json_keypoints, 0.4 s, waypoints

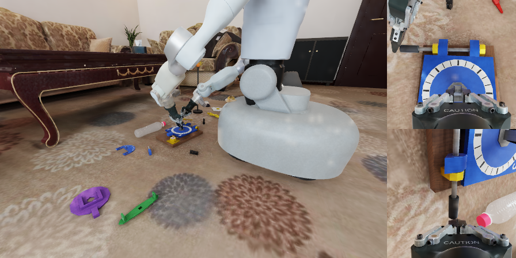R 554 -58 46, 53 40 -75, 16 82 55, 2. L 440 61 59, -9 -45 -89, -98 19 0, 14. Camera -126 840 474, 47 -78 -41, -86 -52 0
{"right": {"points": [490.6, -105.8, 135.7, 551.8, -67.1, 39.4, 555.4, -48.7, 51.7]}, "left": {"points": [450.6, 114.4, 166.0, 423.3, 63.8, 59.3, 456.6, 57.4, 59.2]}}

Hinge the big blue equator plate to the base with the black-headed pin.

{"right": {"points": [464.1, -101.1, 134.5, 525.3, -62.4, 38.3, 528.8, -45.0, 49.8]}, "left": {"points": [450.2, 114.4, 166.0, 430.0, 62.4, 59.3, 449.7, 58.7, 59.2]}}
